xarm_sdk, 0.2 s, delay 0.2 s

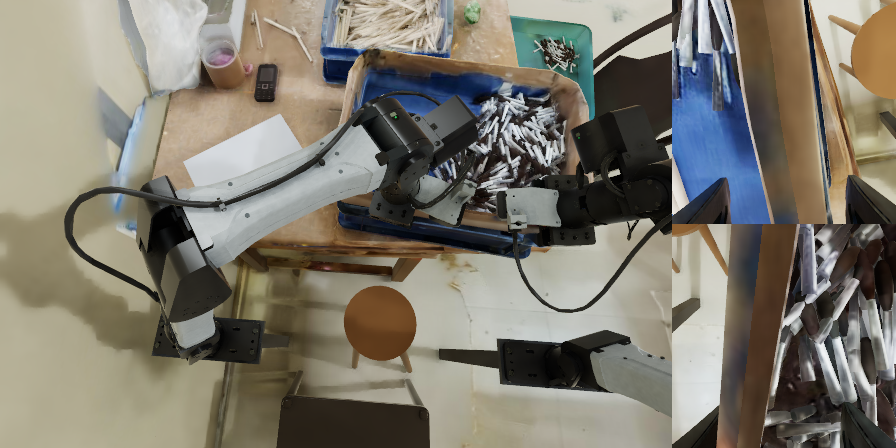R 229 -235 173, 19 16 -97, 98 8 20, 55. L 246 -18 176, 14 -17 -98, -95 26 -18, 57. Camera 8 58 729, 33 6 -94, 7 -100 -3
right.set_servo_cartesian([229.5, -235.2, 173.1, 168.1, -8.0, 96.6])
right.set_gripper_position(480)
left.set_servo_cartesian([245.9, -17.8, 176.1, -169.5, -7.0, -106.6])
left.set_gripper_position(490)

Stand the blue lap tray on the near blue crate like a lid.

right.set_servo_cartesian([212.0, -247.2, 237.8, 165.0, -7.9, 98.7])
right.set_gripper_position(509)
left.set_servo_cartesian([234.3, -2.7, 234.5, -167.7, -9.5, -107.0])
left.set_gripper_position(508)
